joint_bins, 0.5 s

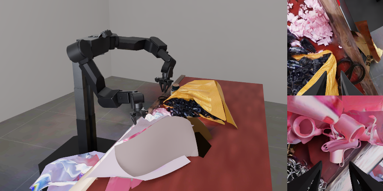R joints -24 -14 -22 -88 30 -30 87, 444 -290 63, 21 -25 -94, -79 -61 -1, 48. L joints 80 -37 -99 76 33 -69 -25, 446 204 124, -8 -15 -99, -88 47 0, 24. Camera 990 -1728 819, -32 88 -34, 94 34 0

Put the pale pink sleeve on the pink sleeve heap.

128 128 128 128 128 128 128 123 129 128 126 129 129 129 128 65
